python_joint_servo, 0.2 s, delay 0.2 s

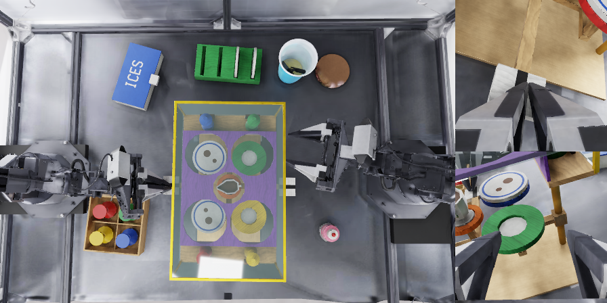R joints -12 -22 75 0 -40 10, 67 -142 178, 18 96 -22, 96 -22 -18, 54. L joints -5 -9 75 0 -36 -24, -21 149 88, -6 -86 -50, -92 -15 36, 0. Camera -2 -7 865, 9 1 -100, 0 -100 -1
right.servo_j([-0.210, -0.383, 1.304, 0.005, -0.706, 0.170])
right.gripper.move(0.054)
left.servo_j([-0.084, -0.159, 1.308, -0.001, -0.625, -0.415])
left.gripper.move(0.000)

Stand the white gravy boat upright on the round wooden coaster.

right.servo_j([0.150, 0.041, 1.228, 0.209, -1.221, -0.073])
right.gripper.move(0.055)
left.servo_j([-0.084, -0.159, 1.309, -0.001, -0.625, -0.415])
